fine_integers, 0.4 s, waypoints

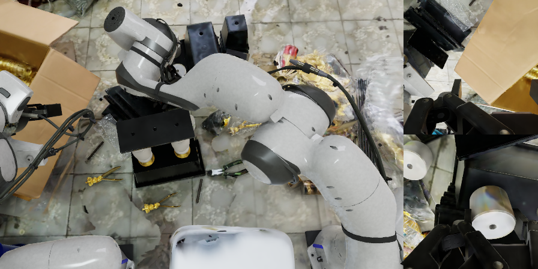R 573 95 146, 11 -36 -93, 95 30 -1, 55. L 344 411 396, 48 -1 -88, 0 100 -2, 88. Camera -31 41 1134, 36 -1 -93, -7 -100 -2
57310,9530,14600,16656,22704,-3352,5541,34430,41091,39573,-108,26426,-232,8838

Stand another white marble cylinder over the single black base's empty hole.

57387,9623,13634,16662,22710,-3392,1561,34431,41085,39578,-106,26426,-233,8836
